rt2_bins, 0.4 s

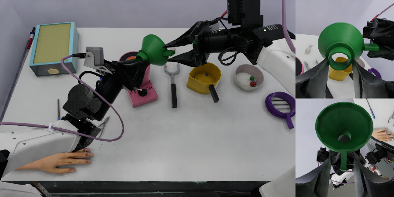R 365 -52 294, 29 85 -43, -42 -29 -86, 35. L 355 35 263, 82 -51 26, -56 -65 52, 36. Camera -35 16 727, 51 -1 -86, -1 -100 1

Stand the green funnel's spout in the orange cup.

0 129 128 127 128 128 128 169 128 128 128 128 128 128 255
